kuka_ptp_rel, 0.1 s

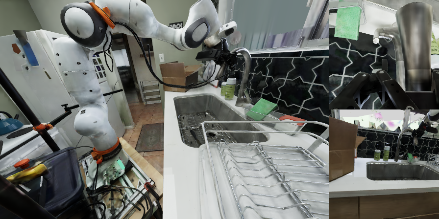R joints -21 5 -9 -103 4 145 -6, 638 -353 532, 52 -26 -82, 45 89 0, 50. Camera -50 -553 627, 59 68 -43, 70 -70 -13

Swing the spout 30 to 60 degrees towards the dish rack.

PTP_REL {A1 -0.06, A2 0.04, A3 0.03, A4 0.05, A5 0.03, A6 -0.01, A7 -0.04}
GRIP(49.8)
